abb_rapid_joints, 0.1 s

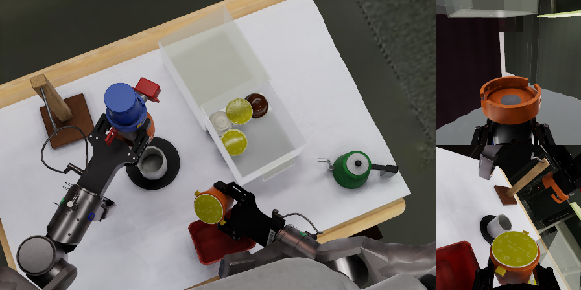R joints 0 55 -78 -119 -9 24 -38, 263 -62 147, 79 47 -41, 61 -46 65, 52. L joints -46 53 95 -101 130 32 -10, 428 27 261, 64 -77 -1, 77 64 0, 48. Camera 97 9 1214, 24 -10 -97, -39 -92 0
T_ROB_R: MoveAbsJ [-0.5,55.5,-77.9,-118.9,-9.0,23.8,-38.0], vmax, fine, tool0;
T_ROB_R: g_MoveTo 52.1;
T_ROB_L: MoveAbsJ [-45.7,53.5,95.2,-100.6,129.7,32.4,-10.0], vmax, fine, tool0;
T_ROB_L: g_MoveTo 48.0;

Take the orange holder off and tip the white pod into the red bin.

T_ROB_R: MoveAbsJ [1.3,56.2,-80.8,-119.6,-18.0,31.6,-34.9], vmax, fine, tool0;
T_ROB_R: g_MoveTo 37.5;
T_ROB_L: g_MoveTo 33.6;
